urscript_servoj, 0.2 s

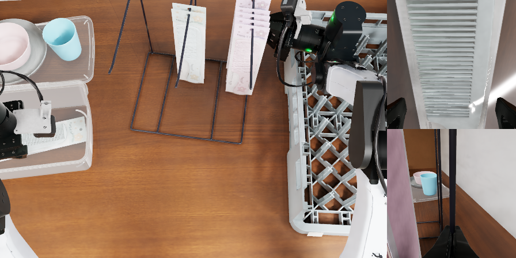R joints -4 136 85 50 -73 -3, 543 -125 172, 35 93 0, 93 -35 3, 4. L joints 21 121 84 -51 -1 101, 366 392 25, 1 1 -100, -99 -16 -1, 76. Camera 32 25 892, 36 -2 -93, -5 -100 0
servoj([-0.0687, 2.3679, 1.4792, 0.8685, -1.2777, -0.0541]) # right
rq_move(244) # right
servoj([0.3716, 2.1116, 1.4629, -0.8970, -0.0213, 1.7698]) # left
rq_move(51) # left

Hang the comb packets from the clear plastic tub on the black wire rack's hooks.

rq_move(255) # right
servoj([0.3720, 2.1142, 1.4628, -0.8958, -0.0207, 1.7658]) # left
